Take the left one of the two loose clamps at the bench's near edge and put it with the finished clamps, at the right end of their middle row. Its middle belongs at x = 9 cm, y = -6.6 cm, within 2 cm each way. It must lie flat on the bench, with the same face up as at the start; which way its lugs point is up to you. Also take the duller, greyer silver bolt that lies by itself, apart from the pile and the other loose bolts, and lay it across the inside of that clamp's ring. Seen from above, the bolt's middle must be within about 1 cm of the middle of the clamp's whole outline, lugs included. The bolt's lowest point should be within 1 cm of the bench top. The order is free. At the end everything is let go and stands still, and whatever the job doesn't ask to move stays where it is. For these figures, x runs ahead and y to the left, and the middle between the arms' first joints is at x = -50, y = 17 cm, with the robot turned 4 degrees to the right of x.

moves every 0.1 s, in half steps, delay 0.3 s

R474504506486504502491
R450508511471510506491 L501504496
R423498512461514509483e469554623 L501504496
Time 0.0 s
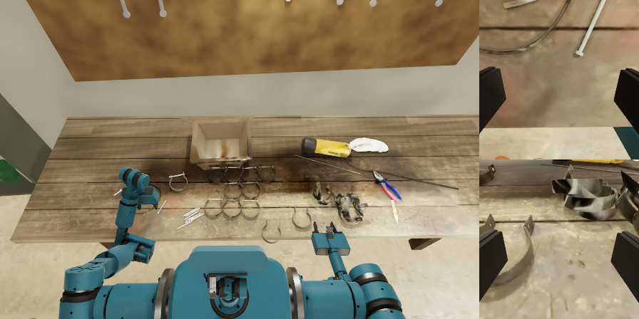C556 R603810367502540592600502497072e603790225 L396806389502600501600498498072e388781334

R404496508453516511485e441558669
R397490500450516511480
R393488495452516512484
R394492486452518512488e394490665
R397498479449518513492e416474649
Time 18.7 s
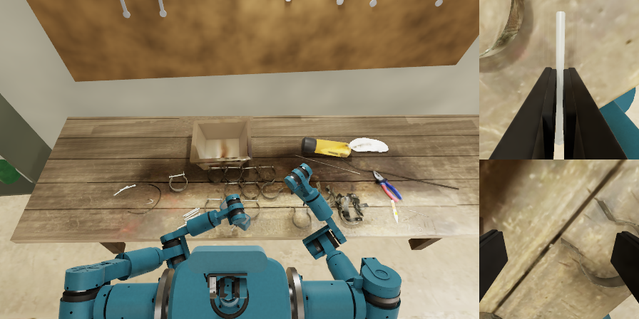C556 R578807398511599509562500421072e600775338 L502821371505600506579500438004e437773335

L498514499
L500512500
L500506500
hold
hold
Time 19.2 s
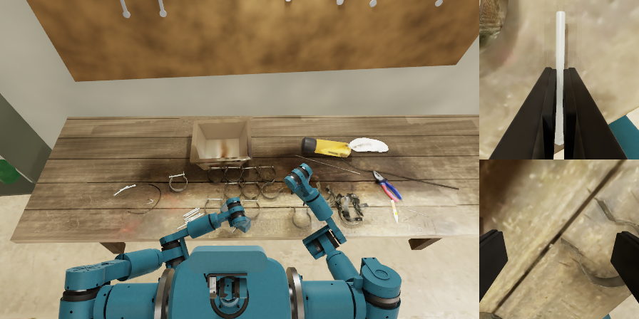C556 R578807398511599509562500421072e600775338 L503826371505600506579500439004e436775334

hold
L500500500500502500521
L500500500500502500521
L499500502500500500511
hold
hold
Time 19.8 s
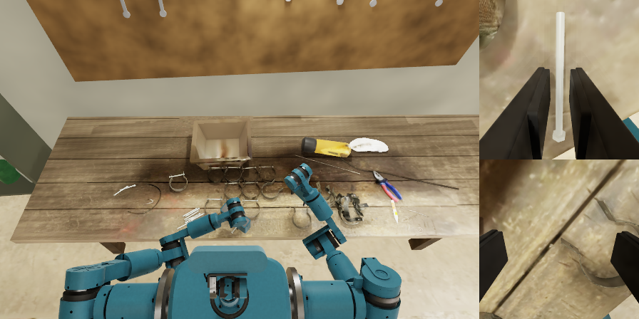C556 R578807398511599509562500421072e600775338 L502827371505600506578500438018e436775334

hold
L500474500
L500446500
L485424504498498499500
L465410507500496500500
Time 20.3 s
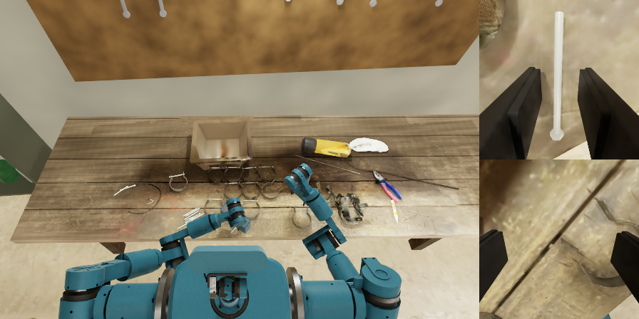C556 R578807398511599509562500421072e600775338 L502826371504600506578501438024e436775334

L426442514501492498514
L394480518501490498514
L383496520500488500514
L383496520500488500510e407520513
L381496519500488500513e404516510
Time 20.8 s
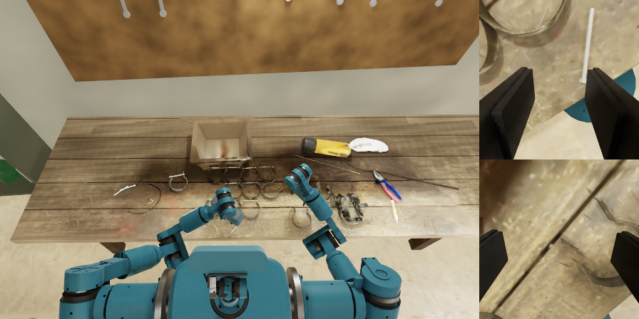C556 R578807398511599509562500421072e600775338 L490809373505600507581500441035e431773338

L380496520500488500511
L386498519500490500513
L390498517500490500510
L412498513500490500508
L433498511500492500505
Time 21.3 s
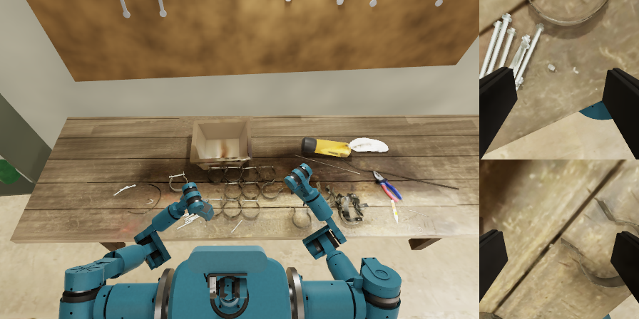C556 R578807398511599509562500421072e600775338 L458808378504600507587500451060e408778340

L465498504
L492500501
hold
hold
R473502490500498500500
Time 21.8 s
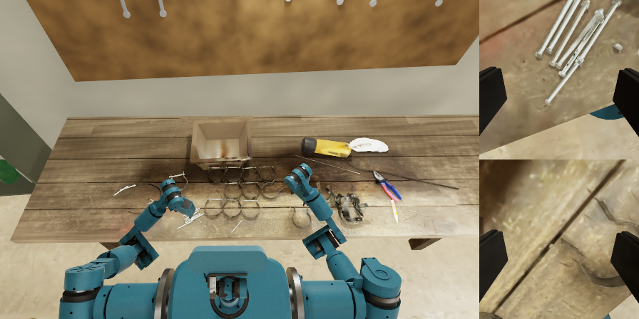C556 R578807398511599509562500421072e600775338 L440807381503600507590500457071e395780338

R447502482500494500500
R415504471500492500490
R393506463500492500490
R384508459499488502489
R380508459499488502491
R378506457499490502489
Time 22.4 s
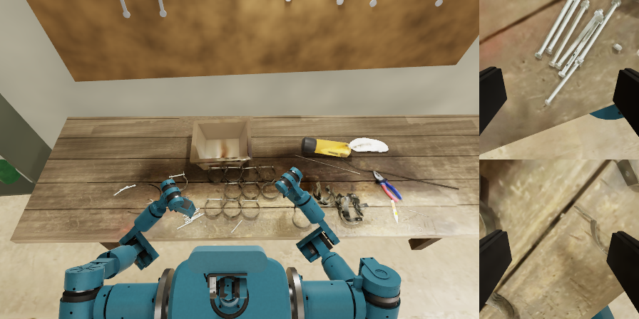C556 R565808394510599509565500424065e591776337 L440807381504600507590500457071e395780338

R380506459499490502491
R380506459500488500489e439484496
R381506457500488500491e444478499
R386506460500490500489
R384506459500490500491
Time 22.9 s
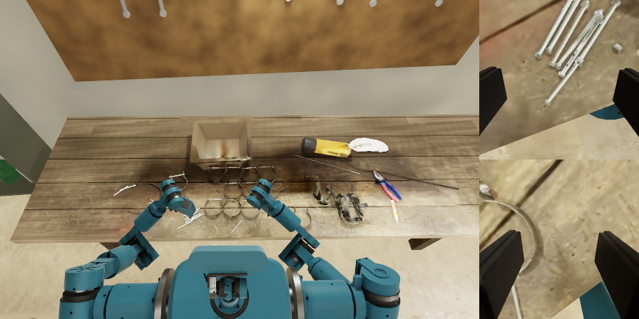C556 R532810382508599509572500430047e571776333 L440807381504600507590500456071e395780338

R410526468498492499492
R442546481500494500495e494482513
R476546493
R500540500
R503526500
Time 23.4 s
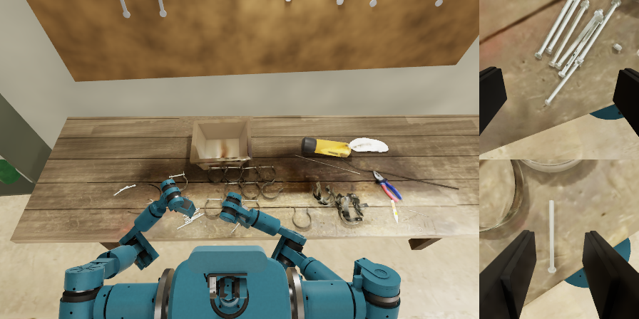C556 R503815372507599509578500437031e559770333 L440807381504600507590500456071e395780338

R501514498e518488520
R500506500e515486523
R505500506
hold
hold
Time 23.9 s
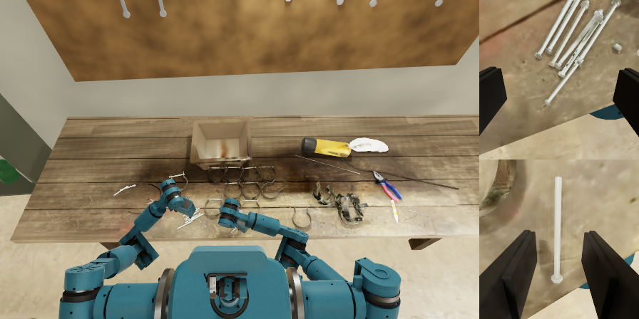C556 R502823371507599509578500437031e561770335 L440807381504600507590500456071e395780338

R499510502
R499520504
R502518501
R501514498e513488516
R500512500e515482523
R504508505
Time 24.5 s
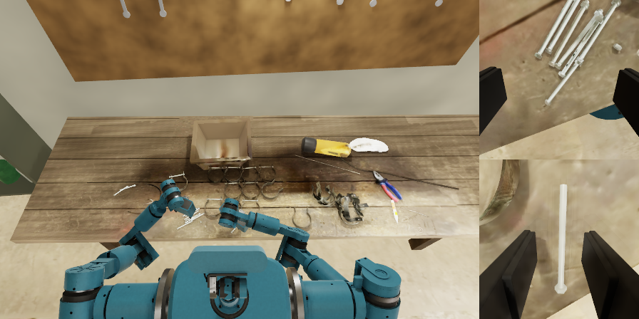C556 R502825372507599509578501437031e562769335 L440807381504600507590500456071e395780338

R502504501
hold
hold
hold
hold
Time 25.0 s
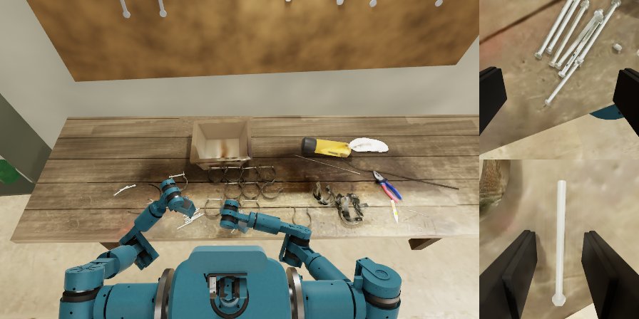C556 R502828372507599509578500437031e564768338 L440807381504600507590500456071e395780338

R500502500
R500502500500500500470
R500500500500500500470e503490510
R500500500500500500483e503490510
R500500500
R500500500
R497504500
hold
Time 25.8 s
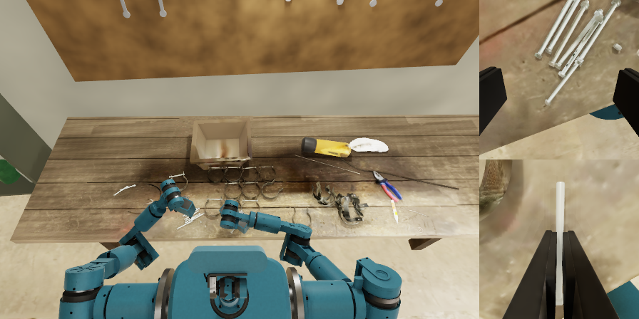C556 R502827372507599509578501437004e565767339 L440807381504600507590500456071e395780338

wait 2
R500476500
R500452500
R497444500
R497442500
R499468502e502478518
R499492502e506488512
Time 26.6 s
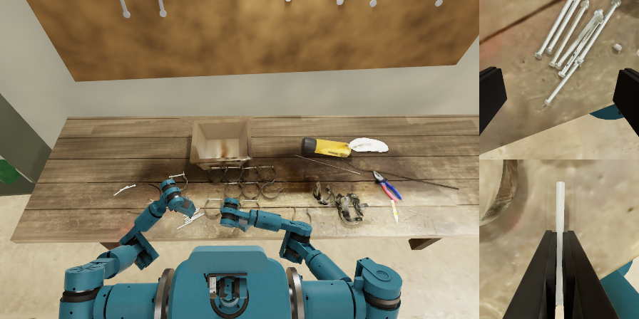C556 R502821372508599509578500437004e565765341 L440807381504600507590500456071e395780338

hold
hold
hold
R518500520
R538498539
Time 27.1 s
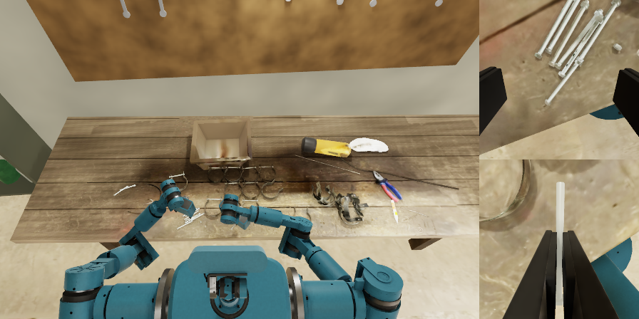C556 R502815372507599509578500437004e565761344 L440807381504600507590500456071e395780338

R559496562
R572496578
R580496584
R582496585
R582496585
R582494585501502498497
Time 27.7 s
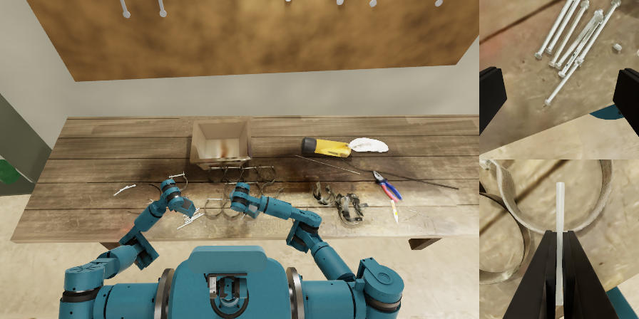C556 R515815387507599509578500438004e575759349 L440807381504600507590500456071e395780338

R580494584e528486513
R580494584e520486510
R569502572
R562508564501502498497
R538530539
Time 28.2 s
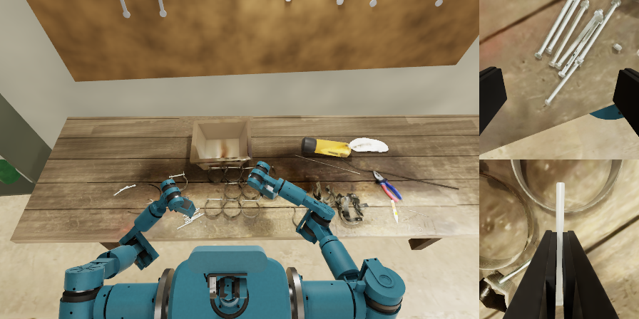C556 R537813410508599510578500438004e586754354 L440807381504600507590500456071e395780338

R516548516
R506546502
R501538498e486524485
R500528500e485520487
R497520498
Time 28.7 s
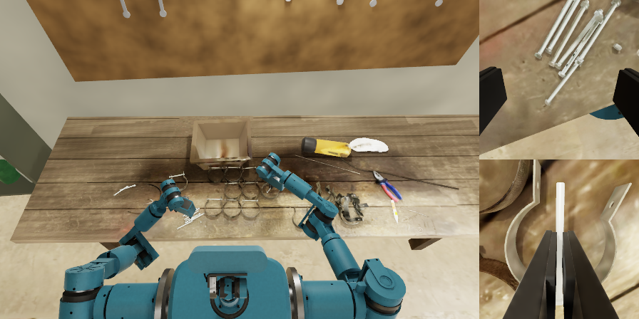C556 R548820422508599510577501437004e588752355 L440807381504600507590500456071e395780338

R498514499
R498512499
R498506499
hold
hold
